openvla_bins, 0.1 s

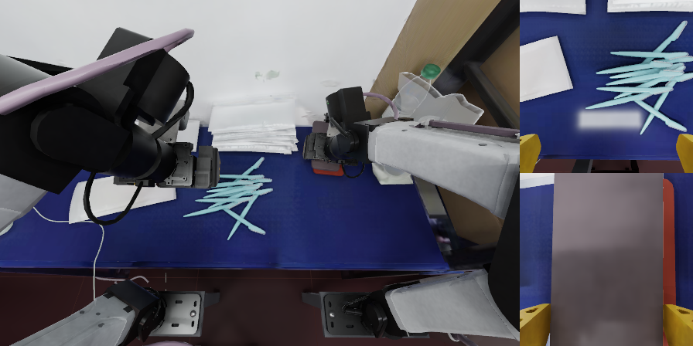R 180 -58 592, 4 -1 100, 99 12 -3, 74. L -141 -5 378, -1 12 99, 100 1 1, 93. Camera 540, 0 -46 -89

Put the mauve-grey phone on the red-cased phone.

128 128 130 128 128 128 165 128 128 128 128 128 128 255
